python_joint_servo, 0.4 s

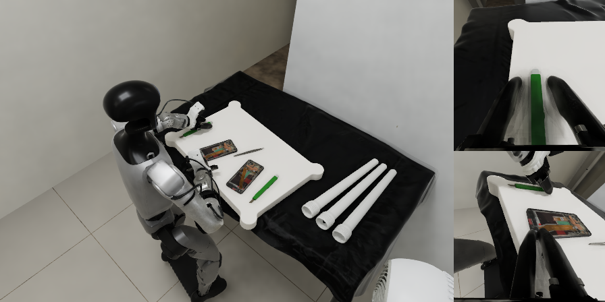R joints -25 -36 67 -16 17 16 -6, 230 63 56, 48 79 -38, 87 -38 31, 0. L joints -12 32 0 5 -33 37 2, 372 242 51, 84 0 -54, 1 -100 1, 38. Camera -189 -674 1015, 40 55 -73, 81 -59 0
right.servo_j([-0.431, -0.620, 1.173, -0.282, 0.289, 0.283, -0.097])
right.gripper.move(0.000)
left.servo_j([-0.214, 0.554, 0.003, 0.084, -0.572, 0.648, 0.041])
left.gripper.move(0.038)

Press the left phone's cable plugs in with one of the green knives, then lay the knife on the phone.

right.servo_j([-0.436, -0.622, 1.172, -0.298, 0.299, 0.325, -0.101])
left.servo_j([-0.223, 0.546, -0.012, 0.128, -0.560, 0.617, 0.023])
